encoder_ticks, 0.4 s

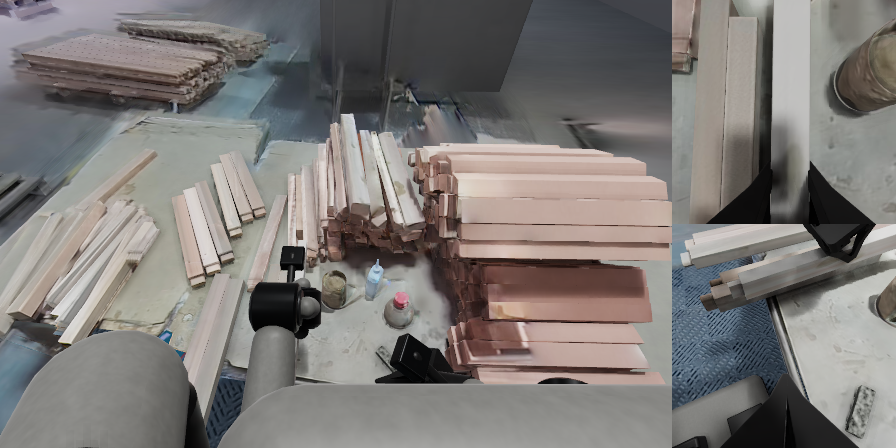R joints -10 76 -76 -138 10 7 6, 243 -15 147, 34 74 -58, 91 -41 1, 0. L joints 34 3 -13 -142 -12 80 1, 409 137 86, 50 0 -87, -1 -100 -1, 18. Torso joints 709. Base. Camera 62 61 681, 70 0 -71, 0 -100 1
1940,2914,1178,482,2164,2123,2113,0,2432,2086,1899,437,1908,2953,2064,18,709,0,0,2048

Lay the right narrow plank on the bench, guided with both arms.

1940,2914,1178,482,2164,2123,2113,0,2432,2086,1898,437,1909,2955,2063,0,709,-19,-4,2048
